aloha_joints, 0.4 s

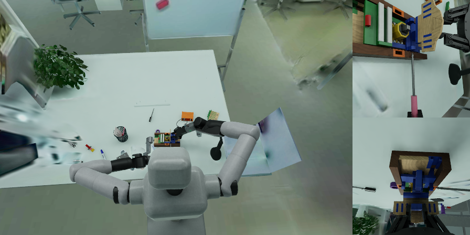R joints 93 38 -127 -88 -114 -3 -29, 438 -14 96, 8 71 -70, -100 6 -4, 20. L joints -57 60 104 -122 -126 5 17, 275 22 50, 20 -70 -69, -4 -71 71, 12. Camera -170 4 1345, 51 -3 -86, -6 -100 0
[-0.995, 1.051, 1.818, -2.130, -2.205, 0.080, 0.296, 0.16, 1.619, 0.658, -2.211, -1.531, -1.991, -0.056, -0.503, 0.28]

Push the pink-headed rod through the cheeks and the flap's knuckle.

[-0.995, 1.051, 1.818, -2.130, -2.205, 0.080, 0.296, 0.00, 1.606, 0.657, -2.213, -1.530, -1.996, -0.051, -0.492, 0.00]
